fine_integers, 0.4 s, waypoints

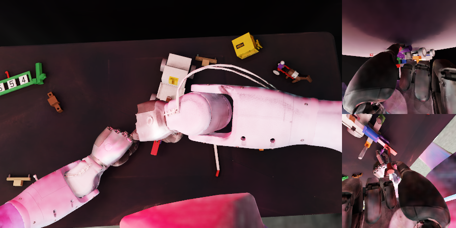R 346 51 196, 4 -1 -100, -38 -92 -1, 15, tips -48 -77 196, -45 -100 197, -28 -75 101, -8 -76 93, 11 -84 84. L 374 109 19, 35 -49 -80, 80 -29 52, 13, tips -44 84 192, -44 106 191, -28 79 97, -7 80 91, 12 87 82. Camera 240 24 946, 20 -2 -98, -11 -99 0
34622,5058,19639,-30793,6110,-577,1527,-4842,-7664,19646,-4529,-9989,19650,-2824,-7465,10094,-831,-7572,9257,1129,-8387,8371,37363,10909,1890,21166,13287,447,1286,-4422,8449,19186,-4366,10551,19104,-2766,7878,9657,-690,8021,9071,1243,8669,8216

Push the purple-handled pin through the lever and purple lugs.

34625,5057,19537,-30779,6101,-572,0,-4848,-7651,19652,-4525,-9978,19646,-2824,-7465,10094,-831,-7572,9257,1128,-8387,8371,37297,10735,1788,21155,13281,435,0,-4422,8446,19188,-4365,10548,19103,-2776,7893,9638,-685,8015,9079,1243,8669,8216
